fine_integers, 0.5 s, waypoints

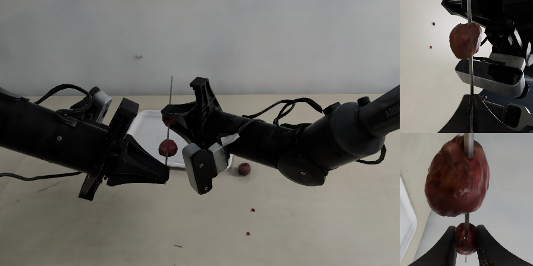R 395 23 171, 57 81 -13, -1 17 99, 18. L 268 36 177, 3 -86 -50, 2 -50 86, 2. Camera 1 -18 459, 77 -1 -63, -2 -100 -1
39523,2342,17063,5174,19985,16920,1811,26784,3592,17652,20965,391,128,160

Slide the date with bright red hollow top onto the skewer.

39328,2382,17045,5227,20038,16952,3796,26776,3589,17645,20966,404,116,0
